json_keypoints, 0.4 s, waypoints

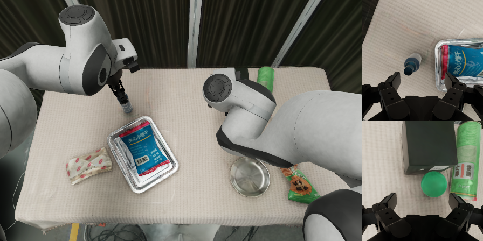R 607 -144 91, 34 -28 -90, 0 -96 29, 85. L 582 237 188, 4 -1 -100, -85 -52 -3, 72. Camera 205 12 871, 39 3 -92, 6 -100 0
{"right": {"points": [566.1, -110.4, 199.3, 606.8, -93.6, 76.0, 606.7, -193.8, 106.9]}, "left": {"points": [577.5, 238.6, 308.2, 542.6, 213.1, 187.1, 621.3, 261.5, 189.6]}}

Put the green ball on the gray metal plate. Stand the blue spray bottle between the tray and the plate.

{"right": {"points": [564.7, -127.1, 207.1, 605.5, -112.7, 83.5, 607.2, -212.2, 117.0]}, "left": {"points": [608.6, 251.9, 304.1, 568.9, 226.9, 184.4, 647.2, 276.0, 183.8]}}
